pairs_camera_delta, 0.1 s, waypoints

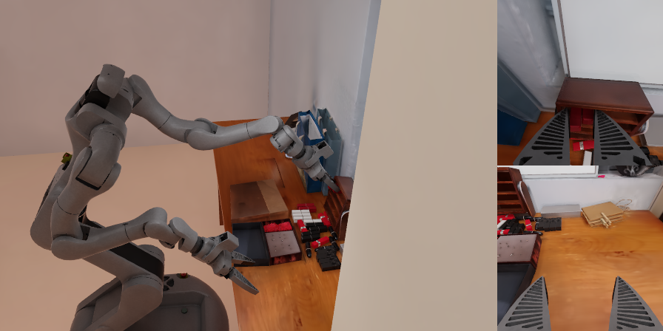R 16 379 1642, 74 52 44, 10 56 -82, 119. L 341 78 1918, 63 53 57, 24 56 -79, 43. Base. Camera 1328, 0 -83 -56

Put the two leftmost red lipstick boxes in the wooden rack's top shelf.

R: position x=+0 y=+0 z=+0 grip=-1 | L: position x=+1 y=-1 z=+0 rotation rx=-0.2 ry=+0.4 rz=-0.2 grip=+5 | base forward=+0 left=+0 turn_left=+0.0
